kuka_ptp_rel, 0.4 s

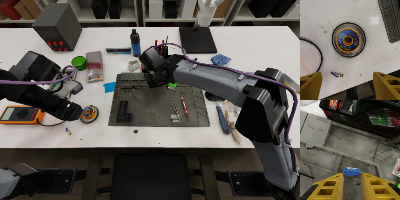R joints 46 139 117 -41 15 24, 431 -16 39, 49 13 -86, 31 -95 3, 20. L joints -22 79 61 -63 0 3, 239 303 117, 15 -6 -99, -42 -91 -1, 63. Camera 61 -3 542, 46 2 -89, 1 -100 -1

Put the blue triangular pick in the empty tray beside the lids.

R: PTP_REL {A1 0.15, A2 -0.24, A3 -0.71, A4 0.69, A5 0.33, A6 0.10}
R: GRIP(15.6)
L: GRIP(62.6)
